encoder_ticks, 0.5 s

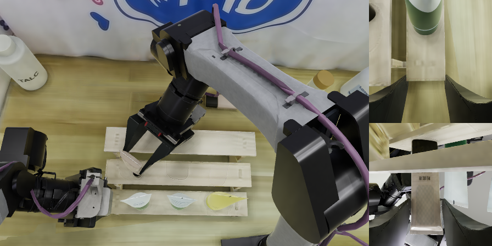R joints 27 111 86 -83 -44 65, 195 29 159, -52 51 -68, -71 -70 2, 41. L joints -4 73 29 -50 53 95, 137 105 41, -11 -79 -61, -99 13 2, 48. Camera 89 -10 658, 31 -10 -95, -10 -99 7
2354,3306,3021,1098,1548,2790,41,1999,2880,2374,1476,2647,3126,48

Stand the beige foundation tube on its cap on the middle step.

2353,3301,3016,1101,1556,2792,54,1999,2880,2374,1476,2647,3126,36
